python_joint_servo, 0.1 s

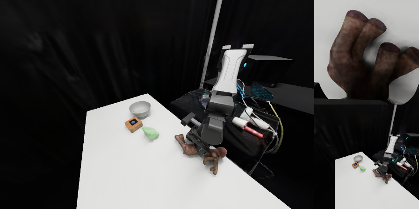R joints 26 121 83 -48 12 103, 371 191 32, 16 -15 -98, -97 -23 -13, 50. Camera 654 280 458, -41 -73 -55, -85 52 -5
arm.servo_j([0.460, 2.116, 1.454, -0.831, 0.207, 1.804])
arm.gripper.move(0.050)

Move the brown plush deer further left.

arm.servo_j([0.458, 2.060, 1.537, -0.933, 0.200, 1.803])
arm.gripper.move(0.010)
